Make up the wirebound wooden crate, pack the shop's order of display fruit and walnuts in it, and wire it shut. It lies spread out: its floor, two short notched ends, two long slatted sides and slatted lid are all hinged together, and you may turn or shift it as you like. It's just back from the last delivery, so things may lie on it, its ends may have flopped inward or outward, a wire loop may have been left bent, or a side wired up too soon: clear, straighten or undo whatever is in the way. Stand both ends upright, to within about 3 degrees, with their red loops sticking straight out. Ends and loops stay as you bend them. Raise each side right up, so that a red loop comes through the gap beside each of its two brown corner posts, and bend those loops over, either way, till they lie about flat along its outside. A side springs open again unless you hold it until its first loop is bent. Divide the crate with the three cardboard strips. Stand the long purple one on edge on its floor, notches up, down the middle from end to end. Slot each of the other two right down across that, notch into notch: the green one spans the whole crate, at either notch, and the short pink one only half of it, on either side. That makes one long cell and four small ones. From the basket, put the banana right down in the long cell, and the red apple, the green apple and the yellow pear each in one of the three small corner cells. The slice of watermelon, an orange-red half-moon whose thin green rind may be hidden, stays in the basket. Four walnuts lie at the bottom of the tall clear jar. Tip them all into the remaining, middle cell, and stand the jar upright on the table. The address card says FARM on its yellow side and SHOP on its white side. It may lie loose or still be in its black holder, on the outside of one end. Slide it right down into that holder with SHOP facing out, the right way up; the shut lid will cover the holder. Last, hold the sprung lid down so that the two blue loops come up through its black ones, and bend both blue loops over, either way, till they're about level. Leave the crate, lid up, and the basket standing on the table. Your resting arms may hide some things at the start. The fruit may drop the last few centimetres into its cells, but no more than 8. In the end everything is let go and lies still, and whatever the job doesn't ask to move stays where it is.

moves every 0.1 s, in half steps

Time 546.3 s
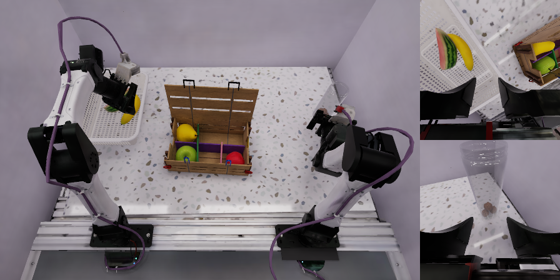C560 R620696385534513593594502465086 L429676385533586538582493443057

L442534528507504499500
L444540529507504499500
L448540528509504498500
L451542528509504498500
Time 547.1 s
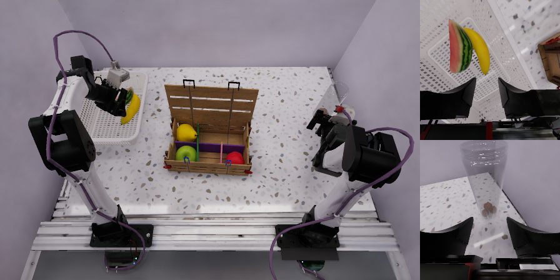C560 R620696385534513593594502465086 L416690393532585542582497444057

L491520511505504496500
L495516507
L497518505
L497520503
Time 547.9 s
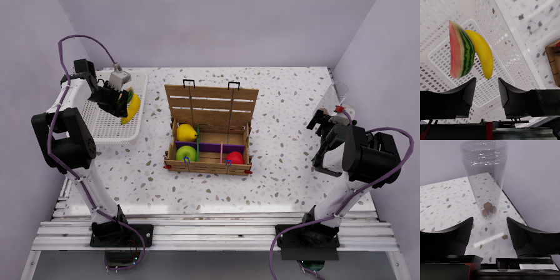C560 R620696385534513593594502465086 L415695395532584543582498443057

L503514497
L503508497
L503504497
L503502497
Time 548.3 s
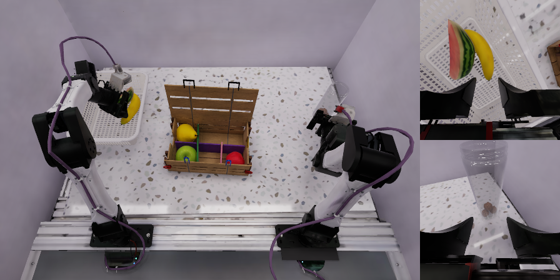C560 R620696385534513593594502465086 L415696396532584544582498443057

L503502495
L503502495
L502502493
L502502493
L502502493
L503502495
L503502495
L503502495
L503502495
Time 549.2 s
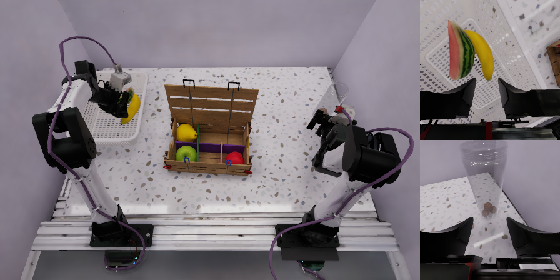C560 R620696385534513593594502465086 L416696396532584544582498443057

L503502495
L502502493
L500502494
L499502496
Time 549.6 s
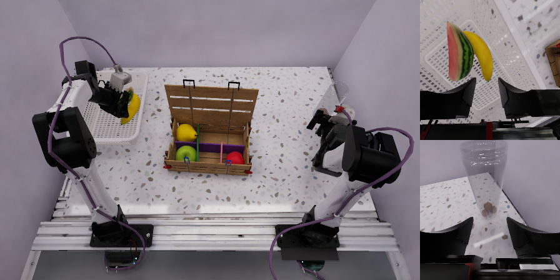C560 R620696385534513593594502465086 L416696396534583544582497442057

L498502494
L498502494
L498500494
L498500494
L498500494
L498500494
L498500494
L498500494
L498500494
L496500495
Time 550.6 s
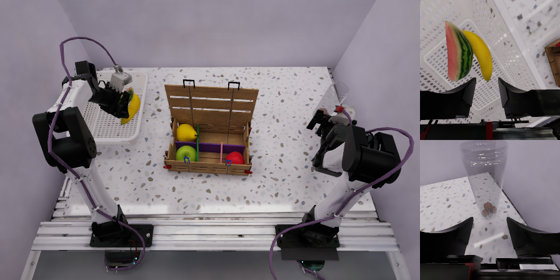C560 R620696385534513593594502465086 L416697395534584543581497442057

L497500497
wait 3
L500502503
L502506506
L507514512
L512524521
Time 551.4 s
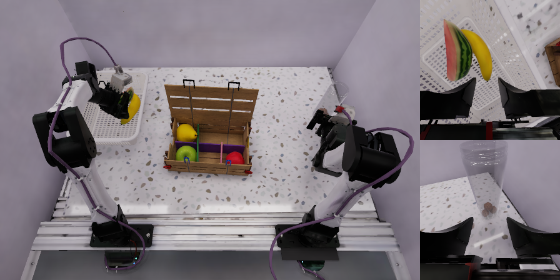C560 R620696385534513593594502465086 L416698395534584542581496442057

L520534530
L522538539
L526536543505498503500
L529532546508498504500
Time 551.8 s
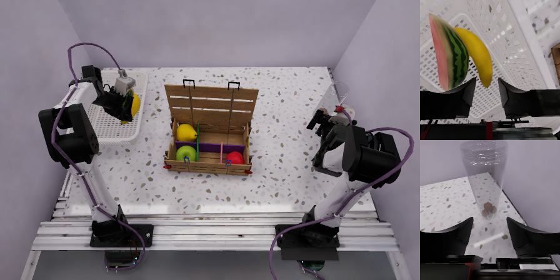C560 R620696385534513593594502465086 L418705397536585539581493442057

L525524545508498504500
L516522541508496504500
L509516532507496505500
L505506530507496505500
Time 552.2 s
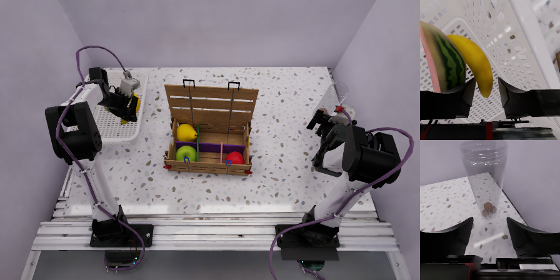C560 R620696385534513593594502465086 L420709399536584540581493441057

L503498526508496506462
L504494523507496505462
L505494522507498505472
L504494517505498506483
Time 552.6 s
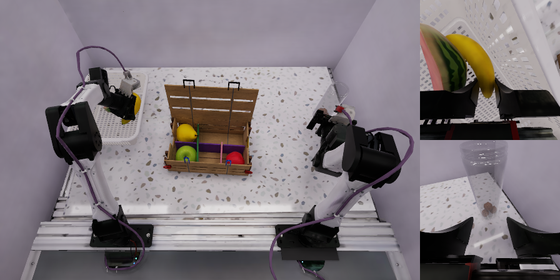C560 R620696385534513593594502465086 L420709400536584540581493442035

L505492512505502506484
L502492506505504506484
L501488492505512506490
L499486477505518506490
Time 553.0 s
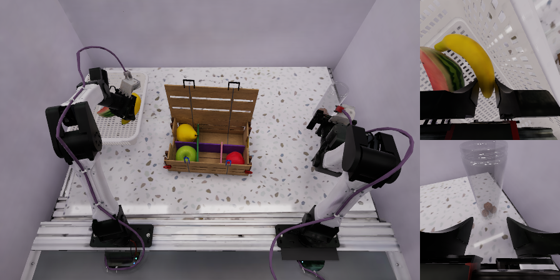C560 R620696385534513593594502465086 L421709400536584540580494440035

L498482460507524505490
L499478446504530505490
L494468440503528503490
L494456440503528503490
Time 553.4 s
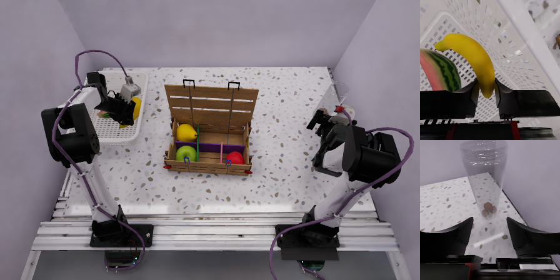C560 R620696385534513593594502465086 L420709393540584536572495431035

L496436446504520502490
L500416453506514500490
L506388466508500501490
L511372475508490501490
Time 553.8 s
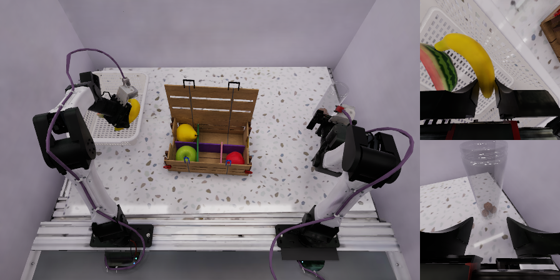C560 R620696385534513593594502465086 L420701386542584533568495427035

L514360480506478500490
L515354487503468500490
L515364496503466500490
L512378498503468503490
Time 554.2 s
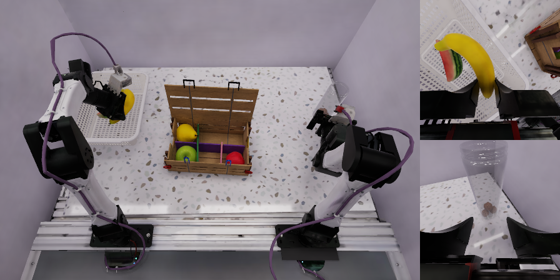C560 R620696385534513593594502465086 L420685385539583539576495435035

L513410494501476504490
L510434494501482504490
L506452495501486504490
L502460499504490505490
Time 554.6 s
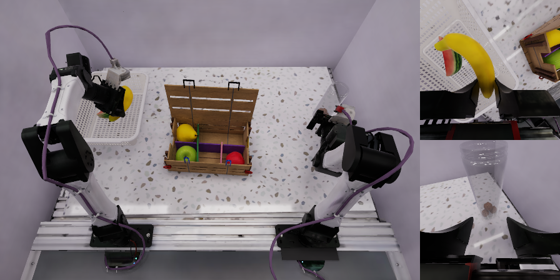C560 R620696385534513593594502465086 L422680384537584539580493440035

L501458504508494506490
L501458507509496508490
L501458510509496508490
L501456510509496508490
